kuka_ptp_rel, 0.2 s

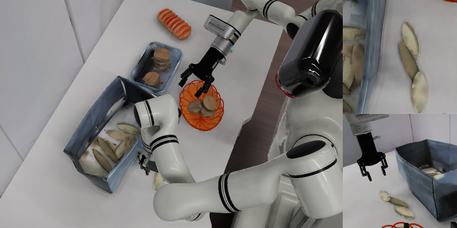R joints 23 115 -46 -42 -115 -94 79, 347 -136 103, 28 86 -43, 90 -38 -19, 61. L joints -49 -101 117 77 128 93 -141, 333 153 84, 0 0 -100, -100 -5 0, 45. Camera 98 595 1227, 20 -47 -86, -92 -39 0

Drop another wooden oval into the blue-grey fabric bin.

L: PTP_REL {A1 -0.20, A2 -1.26, A3 0.65, A4 -1.82, A5 0.88, A6 -1.42, A7 0.23}
L: GRIP(44.8)
